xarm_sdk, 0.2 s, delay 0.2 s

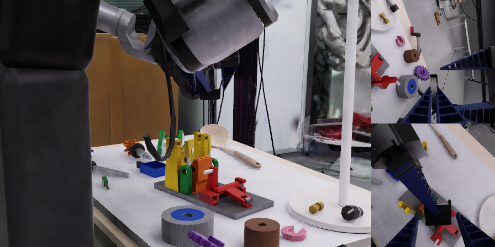R 284 -2 238, 38 49 -78, 82 -57 4, 55. L 292 14 223, -2 -95 -32, -26 -30 92, 8. Camera -261 -909 385, 47 86 -21, 88 -48 0
right.set_servo_cartesian([283.7, -1.5, 237.5, 177.0, -38.5, 56.8])
right.set_gripper_position(454)
left.set_servo_cartesian([291.6, 13.5, 222.6, 109.3, -13.9, -6.3])
left.set_gripper_position(63)

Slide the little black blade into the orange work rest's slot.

right.set_servo_cartesian([286.7, 2.1, 231.0, 176.8, -38.5, 57.1])
right.set_gripper_position(457)
left.set_servo_cartesian([291.5, 13.5, 222.5, 109.2, -13.9, -6.3])
left.set_gripper_position(0)
